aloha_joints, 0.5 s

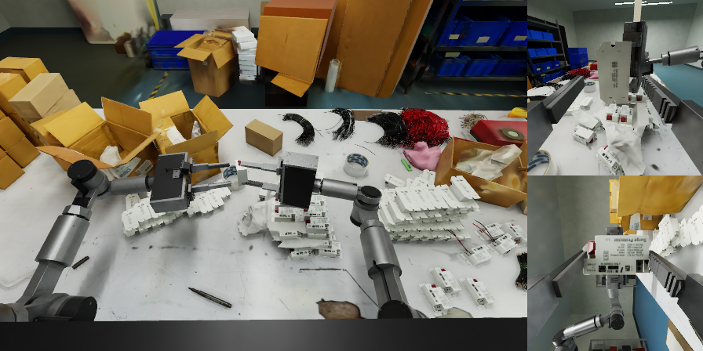R joints 130 -113 -54 -49 51 85 -12, 583 43 233, 24 97 -1, 0 -1 -100, 62. L joints -112 -90 93 -76 -90 79 82, 581 99 234, 14 -99 1, -99 -14 0, 61. Torso joints 647. Base. Head 0 48. Camera 144 1 716, 67 0 -74, -1 -100 0
[-1.962, -1.566, 1.623, -1.324, -1.579, 1.380, 1.426, 0.67, 2.263, -1.974, -0.946, -0.851, 0.893, 1.477, -0.212, 0.67, 0.647, 0.000, 0.000, 0.000, 0.000, 0.837]

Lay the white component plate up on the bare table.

[-1.968, -1.622, 1.644, -1.293, -1.552, 1.342, 1.439, 0.23, 2.263, -1.974, -0.946, -0.851, 0.893, 1.477, -0.212, 0.22, 0.647, 0.000, 0.000, 0.000, 0.000, 0.836]
